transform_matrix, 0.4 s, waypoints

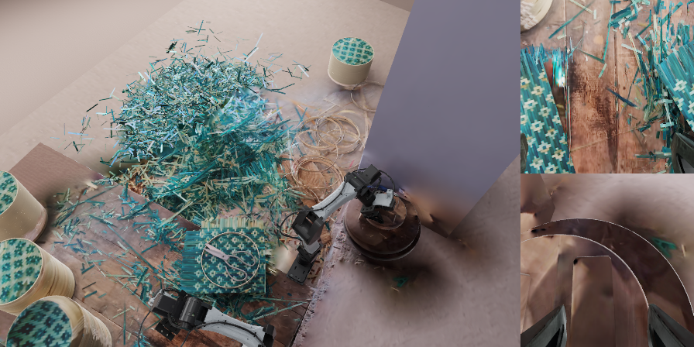R -209 -455 315, -76 -3 -65, -6 100 1, 58. L 276 275 361, 46 1 -89, -2 -100 -2, 98. Camera -146 426 1751, 27 -47 -84, -87 -49 0
right matrix: -0.646 -0.055 -0.761 -0.209 -0.046 0.998 -0.033 -0.455 0.762 0.014 -0.648 0.315; gripper: 0.058
left matrix: 0.886 -0.016 0.464 0.276 -0.024 -1.000 0.012 0.275 0.463 -0.022 -0.886 0.361; gripper: 0.098

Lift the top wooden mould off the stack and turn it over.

right matrix: -0.662 -0.084 -0.745 -0.206 -0.063 0.996 -0.057 -0.458 0.747 0.009 -0.665 0.307
left matrix: 0.886 -0.016 0.464 0.276 -0.024 -1.000 0.012 0.275 0.464 -0.022 -0.886 0.361
